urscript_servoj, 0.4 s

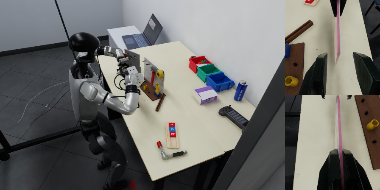R joints -63 -46 31 -26 29 68 58, 261 -7 146, 7 68 -73, 100 -1 8, 4. L joints -53 79 -47 -10 -56 10 -57, 260 86 146, 4 -86 -51, -100 -1 -7, 33. Camera -80 -961 913, 30 71 -64, 92 -39 0
servoj([-1.0986, -0.8012, 0.5420, -0.4521, 0.5142, 1.1796, 1.0138]) # right
rq_move(243) # right
servoj([-0.9277, 1.3763, -0.8188, -0.1739, -0.9809, 0.1730, -1.0002]) # left
rq_move(156) # left

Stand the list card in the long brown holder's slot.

servoj([-1.0326, -0.8781, 0.4532, -0.3111, 0.4978, 1.1508, 0.9994]) # right
rq_move(255) # right
servoj([-0.4922, 1.4326, -0.7868, -0.3527, -1.0681, -0.1786, -0.5195]) # left
rq_move(82) # left
